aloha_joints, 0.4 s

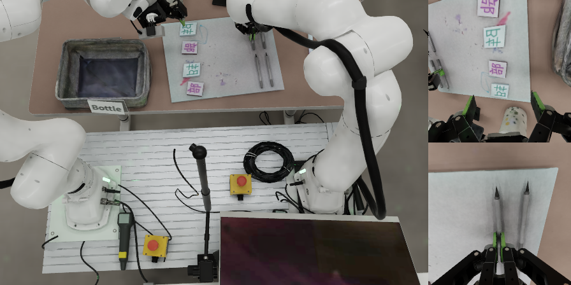R joints 47 12 -24 -121 8 126 16, 491 -189 24, -10 -2 -99, 9 -100 1, 8. L joints -116 -31 79 -126 22 130 132, 459 89 139, 2 -30 -95, -5 95 -30, 88. Camera -265 -25 1155, 30 -1 -95, -4 -100 0
[-2.022, -0.539, 1.386, -2.206, 0.392, 2.262, 2.299, 1.00, 0.824, 0.204, -0.410, -2.120, 0.134, 2.200, 0.284, 0.09]

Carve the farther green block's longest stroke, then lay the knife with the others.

[-2.022, -0.540, 1.386, -2.206, 0.392, 2.262, 2.299, 1.00, 0.824, 0.205, -0.410, -2.122, 0.140, 2.201, 0.278, 0.25]
